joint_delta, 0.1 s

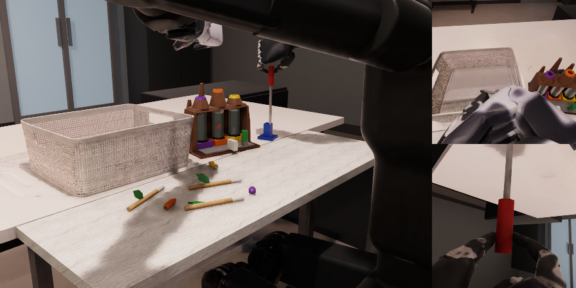R joints -83 -60 85 -6 -55 10 39, 560 -271 212, 53 -59 -61, 70 71 -8, 17, tips 6 97 169, 8 139 178, -12 101 122, -23 102 122, -37 101 124. L joints -97 69 -96 -25 75 6 10, 469 136 304, 84 -7 -53, -9 -100 0, 40, tips 29 103 164, 31 166 168, 30 111 106, 50 114 101, 65 118 97. Camera -250 746 357, 69 -67 -28, -70 -72 0

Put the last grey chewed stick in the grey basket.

R509500479500484495504483t500500500i500499500 L500500500500500500500505t500501500i500500500
